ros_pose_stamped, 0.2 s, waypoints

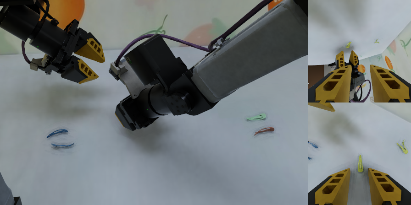R 300 51 34, 50 42 -76, 64 -76 0, 35. L 362 123 103, -6 -73 -68, 92 -30 24, 35. Camera -113 36 530, 65 -5 -76, -7 -100 0
right_pose: {position: {x: 0.3003, y: 0.0509, z: 0.0340}, orientation: {x: -0.881, y: -0.321, z: -0.325, w: 0.121}}
right_gripper: {position: 0.0349}
left_pose: {position: {x: 0.3623, y: 0.1229, z: 0.1029}, orientation: {x: 0.768, y: 0.502, z: -0.243, w: 0.314}}
left_gripper: {position: 0.0347}

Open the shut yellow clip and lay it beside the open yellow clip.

right_pose: {position: {x: 0.2999, y: 0.0484, z: 0.0148}, orientation: {x: -0.882, y: -0.318, z: -0.326, w: 0.119}}
right_gripper: {position: 0.0354}
left_pose: {position: {x: 0.3625, y: 0.1230, z: 0.1029}, orientation: {x: 0.769, y: 0.501, z: -0.243, w: 0.314}}
left_gripper: {position: 0.0357}
